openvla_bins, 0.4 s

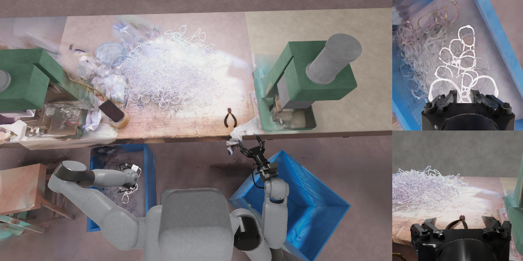R 261 31 1067, -32 -77 56, 95 -30 13, 88. L -463 368 1399, -31 36 88, 90 42 14, 24. Camera 1154, 0 -35 -94

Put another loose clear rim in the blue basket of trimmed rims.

128 128 128 128 128 128 255 114 152 163 128 128 128 0
